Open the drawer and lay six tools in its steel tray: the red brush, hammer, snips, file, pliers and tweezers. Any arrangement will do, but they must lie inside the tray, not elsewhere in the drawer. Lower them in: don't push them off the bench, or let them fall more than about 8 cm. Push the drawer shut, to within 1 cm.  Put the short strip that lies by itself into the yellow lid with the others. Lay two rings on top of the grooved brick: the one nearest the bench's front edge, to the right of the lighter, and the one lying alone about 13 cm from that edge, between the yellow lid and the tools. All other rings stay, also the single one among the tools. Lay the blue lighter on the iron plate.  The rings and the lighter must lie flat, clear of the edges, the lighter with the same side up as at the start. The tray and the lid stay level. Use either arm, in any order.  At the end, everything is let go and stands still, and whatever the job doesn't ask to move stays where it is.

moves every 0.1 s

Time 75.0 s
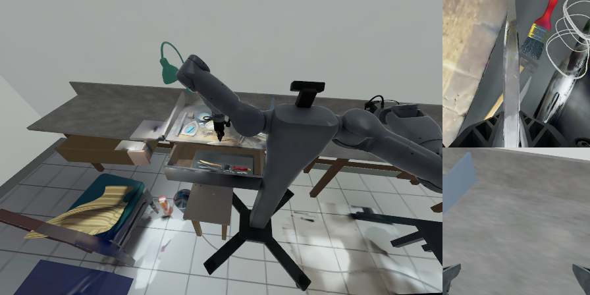C546 R689640449480557580597502523082e680606323 L494689442502599485524485404011e473564410

L445502458495529498490
L444506458495529499490
L455525462496519500490
L467542468498510500490
L483557473498504499490
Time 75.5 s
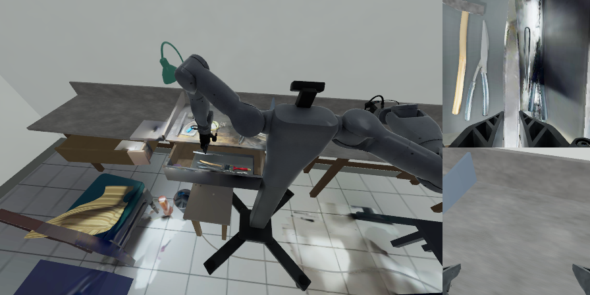C546 R689640449480557580597502523082e680606323 L472701424497598481486480403011e471566408

L493564479
L500567485e477565500
L500566485e479568489
L499556486
L499547486
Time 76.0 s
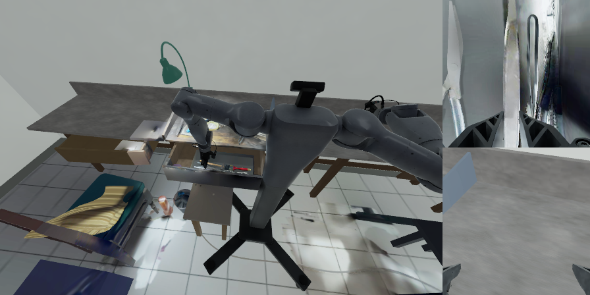C546 R689640449480557580597502523082e680606323 L471732418498598481486481403011e462594408

L498534491
L498525492e521513541
L499513498499501501514e519504534
L496503498498503502512
L498500499499501501509
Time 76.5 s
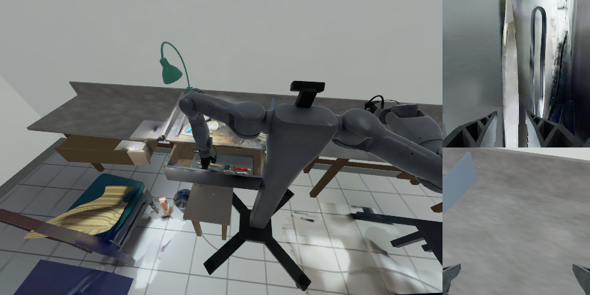C546 R689640449480557580597502523082e680606323 L471740416497598479486479403022e468600418

L498500501
hold
hold
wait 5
L500488501
L500476502
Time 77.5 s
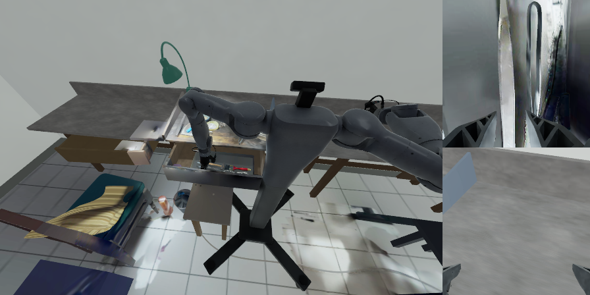C546 R689640449480557580597502523082e680606323 L470737416496598478486478403022e467596417

L503460508
L504450513
L506442519503494499500
L504436520504489500500e518436500
L504435521505483502500e523436497
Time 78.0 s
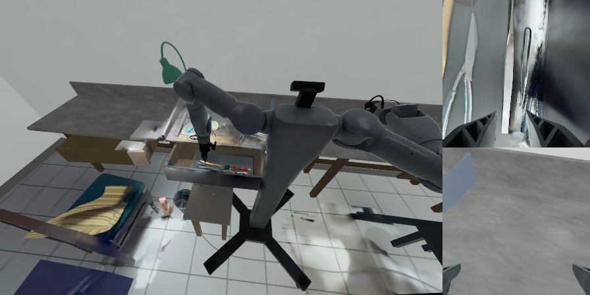C546 R689640449480557580597502523082e680606323 L472710421500598480499480402022e468574411

L505436520504478503500
L522450527504477503520
L537464536505477503520
L552481538505477501510
L555492539505477502500
